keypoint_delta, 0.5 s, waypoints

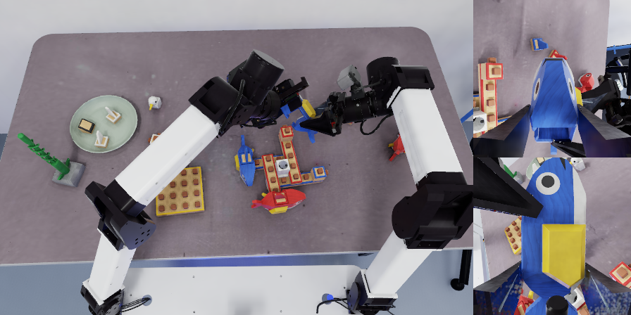R 167 641 380, -85 53 5, 36 50 79, 48. L 122 608 394, 61 69 40, 71 -69 11, 40. Camera 866, 1 91 41, 100 -1 0

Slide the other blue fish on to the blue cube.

R501501501496493488505507509 L501501500472529496529474504
